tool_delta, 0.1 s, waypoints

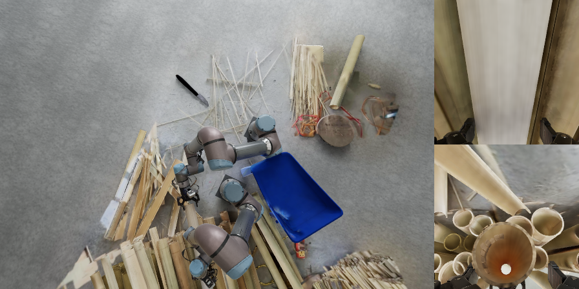R -180 1487 -195, 23 37 -90, 97 0 25, 86. L -73 1470 -619, 13 85 -51, 97 0 24, 81. Camera 1648, 0 99 17, 100 0 0

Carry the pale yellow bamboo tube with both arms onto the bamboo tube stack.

R500500479500500500501 L500500480500500500499
